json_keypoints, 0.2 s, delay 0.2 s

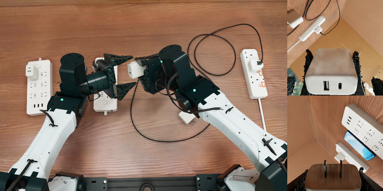R 353 30 213, 52 62 -59, -69 -10 -72, 47. L 337 56 228, 41 -86 -29, 68 8 73, 79. Camera 47 29 905, 30 -1 -95, -3 -100 0
{"right": {"points": [290.8, -44.2, 283.9, 376.4, 33.7, 237.6, 329.8, 27.1, 189.4]}, "left": {"points": [288.2, 159.3, 262.4, 371.2, 59.4, 263.7, 303.8, 51.7, 191.4]}}

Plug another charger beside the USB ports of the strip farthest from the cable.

{"right": {"points": [290.8, -44.2, 283.9, 361.2, 31.5, 221.8, 345.1, 29.3, 205.2]}, "left": {"points": [292.8, 157.8, 257.4, 378.1, 59.6, 256.0, 308.8, 51.7, 183.8]}}
